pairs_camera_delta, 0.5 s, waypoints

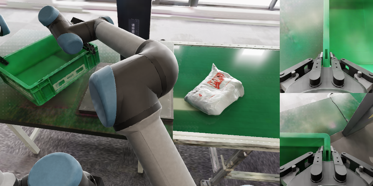R -250 -216 918, 29 23 93, 83 42 -37, 17. L -649 -151 848, 20 41 89, 83 42 -37, 17. Camera 702, 2 -68 -73

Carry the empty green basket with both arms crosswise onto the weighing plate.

R: position x=+136 y=+157 z=-151 rotation rx=-0.5 ry=+18.4 rz=+19.4 grip=-17 | L: position x=+138 y=+16 z=-20 rotation rx=-0.6 ry=+18.1 rz=+19.7 grip=-17
